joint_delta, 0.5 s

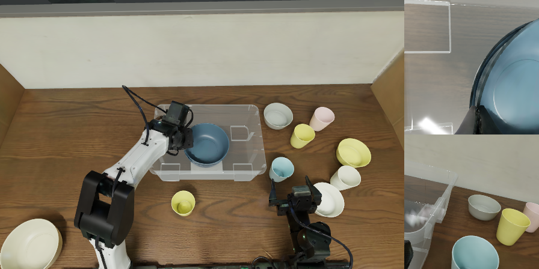R joints 0 0 1 -4 0 -14, 245 -255 182, 100 -1 -8, 1 -97 23, 93. L joints -23 112 86 -39 2 -23, 427 70 101, 37 -18 -91, -3 -98 18, 2. Camera 21 20 883, 49 -2 -87, -3 -100 1

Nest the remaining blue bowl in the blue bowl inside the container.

L499502500500502500498
